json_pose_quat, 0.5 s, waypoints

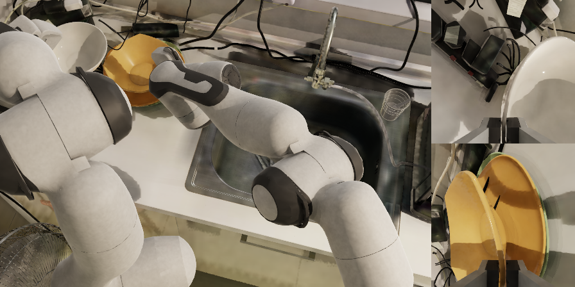R 570 373 288, 25 71 -65, -33 -57 -75, 6. L 447 629 431, 41 -25 -88, 74 -47 48, 4. Camera -144 44 1415, 44 11 -89, 25 -97 0
{"right": {"position": [0.570, 0.373, 0.288], "rotation": [0.413, -0.886, 0.206, -0.043], "gripper": 0.006}, "left": {"position": [0.447, 0.629, 0.431], "rotation": [0.217, 0.847, 0.469, 0.122], "gripper": 0.004}}

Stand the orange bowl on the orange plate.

{"right": {"position": [0.579, 0.373, 0.271], "rotation": [0.404, -0.889, 0.207, -0.058], "gripper": 0.030}, "left": {"rotation": [0.218, 0.847, 0.469, 0.122], "gripper": 0.000}}
